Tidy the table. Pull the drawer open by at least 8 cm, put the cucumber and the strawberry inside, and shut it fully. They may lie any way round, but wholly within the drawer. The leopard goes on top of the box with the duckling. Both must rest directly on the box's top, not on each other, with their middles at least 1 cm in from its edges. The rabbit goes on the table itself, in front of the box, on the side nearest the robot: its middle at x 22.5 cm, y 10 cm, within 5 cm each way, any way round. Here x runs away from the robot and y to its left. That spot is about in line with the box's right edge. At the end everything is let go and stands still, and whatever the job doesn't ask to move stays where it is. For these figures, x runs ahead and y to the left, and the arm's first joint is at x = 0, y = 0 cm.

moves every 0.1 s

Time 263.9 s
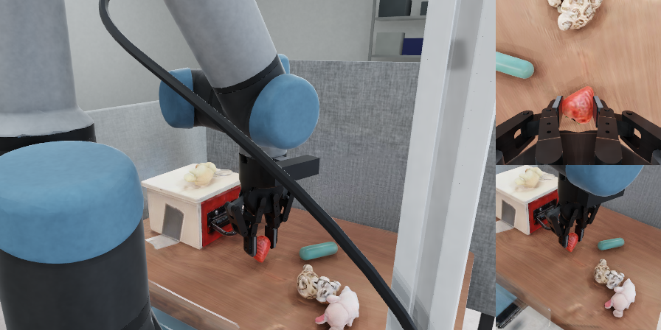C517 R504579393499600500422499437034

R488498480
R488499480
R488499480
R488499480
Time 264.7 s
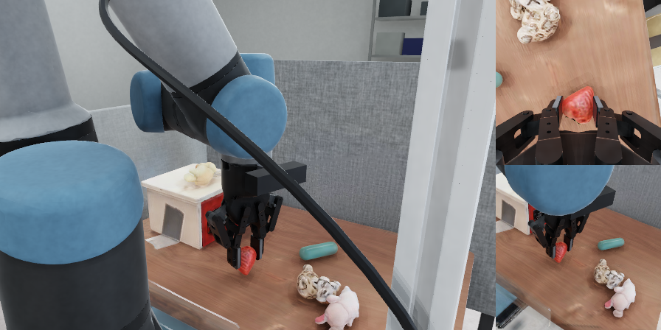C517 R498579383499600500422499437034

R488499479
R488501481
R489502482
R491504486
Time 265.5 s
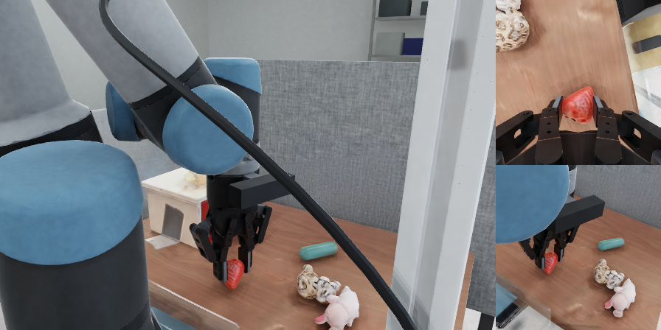C517 R493581377499600500422500438034

R500501499500500500519
R501494499500500500518
R501488500
R501482500
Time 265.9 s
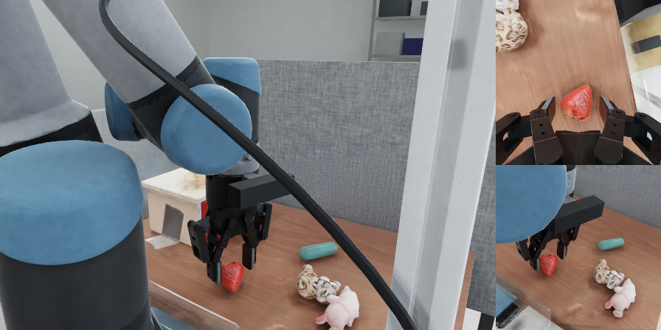C517 R493580376499600500422499438053

R502480501
R502479501
R502478501
R502477501500500499491
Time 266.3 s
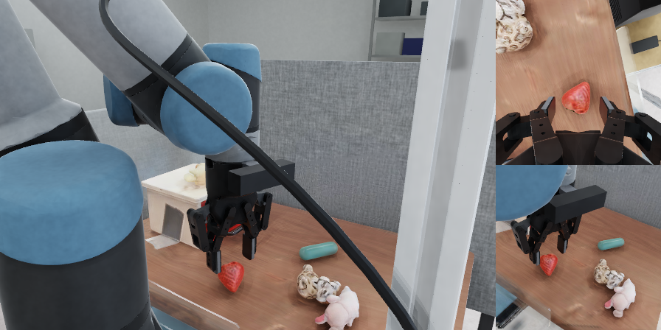C517 R493576376499600500422499438053

R502476501500500499491
R502476501500500499472
R501476501501500499472
R501481501501500500479
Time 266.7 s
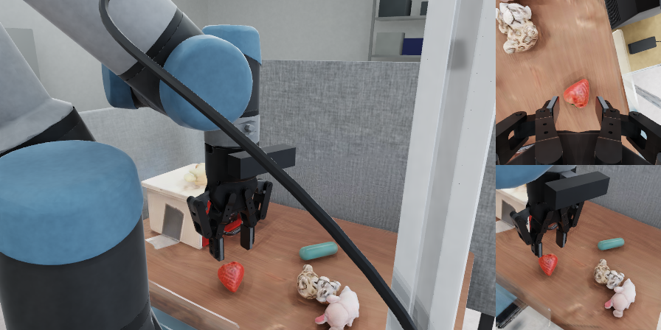C517 R493571376499600500422499438044

R501486501501500500481
R501491501500500500492
R502495501
R502496501
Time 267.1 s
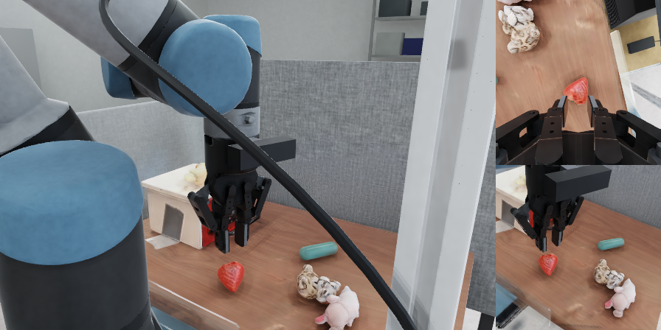C517 R493568376499600500422499438025

R502498501
R501498500
hold
hold
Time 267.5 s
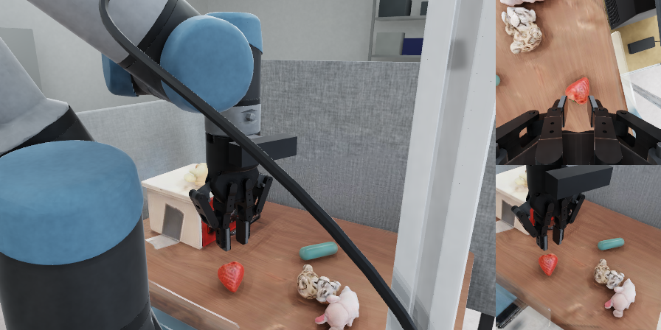C517 R494567376499600500422499438025

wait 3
R501499506500498500500
R505495523500494500500
R509491548500488500500
R510491575500483500500
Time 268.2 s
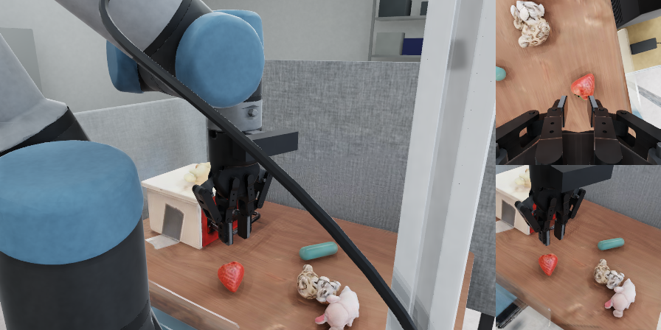C517 R495566381499600500425499434025

R506496596500479500500
R499503603500479500500
R494508590500482500500
R493509564500488500500
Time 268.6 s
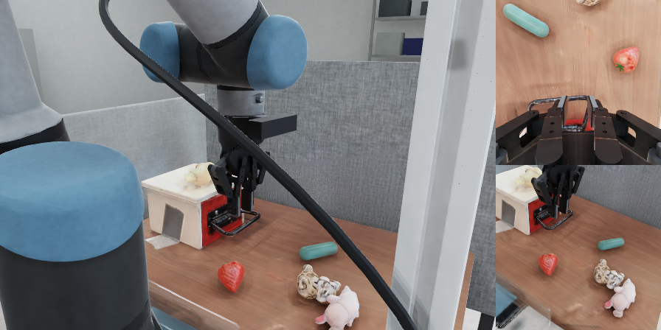C517 R496565403500600500437499423025

R494507540500493500500
R496505521500496500500
R498503510
R499502505
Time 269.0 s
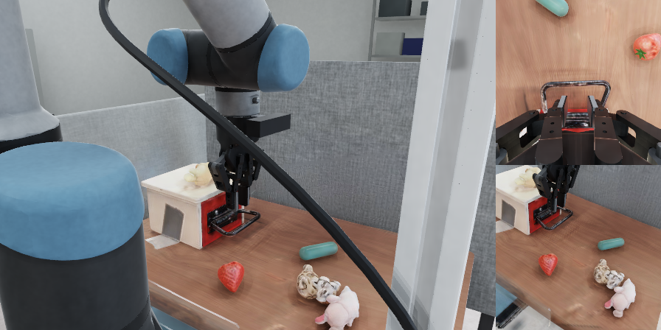C517 R495567410500600500440499420025

R500501503
hold
hold
hold
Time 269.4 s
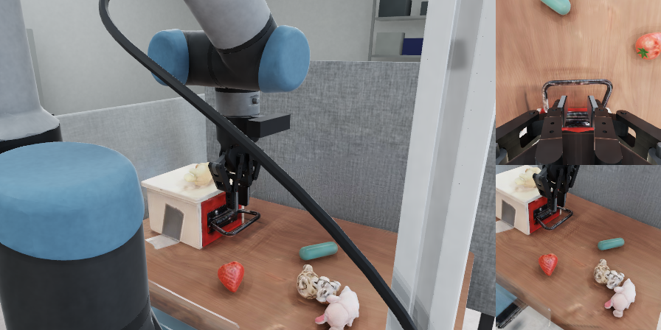C517 R495567411500600500441500420025

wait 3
R499506499
R499511500
R498517500
R498521500
R497523500
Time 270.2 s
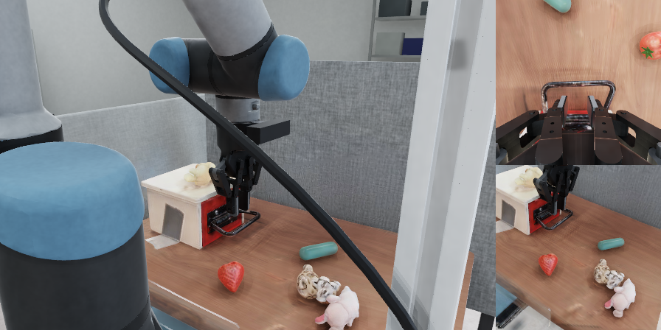C517 R495570411500600500441500420025

R497524500
R500522497
R504520494
R508514491
